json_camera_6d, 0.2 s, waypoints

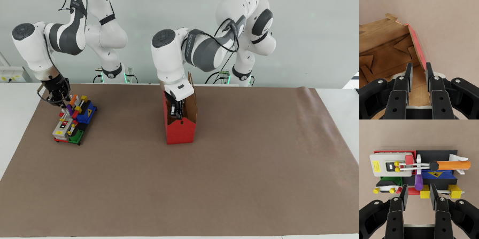R -505 -74 940, -4 60 80, 15 -79 60, 39. L 0 -18 855, 12 62 78, -24 78 -58, 22. Camera 891, 4 -60 -80
{"right": {"position": [-0.505, -0.074, 0.940], "rotation": [-0.988, -0.144, 0.053, 0.146, -0.788, 0.598], "gripper": 0.039}, "left": {"position": [0.000, -0.018, 0.855], "rotation": [0.962, 0.118, -0.247, -0.244, 0.779, -0.578], "gripper": 0.022}}

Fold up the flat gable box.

{"right": {"position": [-0.505, -0.074, 0.939], "rotation": [-0.989, -0.134, 0.058, 0.142, -0.793, 0.593], "gripper": 0.039}, "left": {"position": [0.013, -0.044, 0.854], "rotation": [0.877, 0.318, -0.360, -0.472, 0.706, -0.528], "gripper": 0.022}}
